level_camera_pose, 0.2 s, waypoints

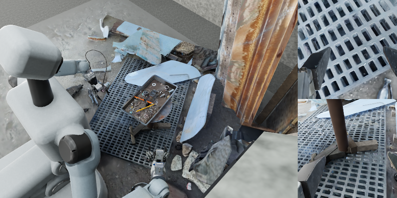R 71 1232 577, 2 36 93, 100 4 -4, 82. L -304 1389 1038, 47 83 -31, -71 14 -69, 68. Camera 1466, 1 80 60, 100 -2 0
R518808394502536593600504496082 L424847509547583469429514431068

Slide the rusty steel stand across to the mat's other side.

R518813398496533594600504503078 L432846504554578467433514427068
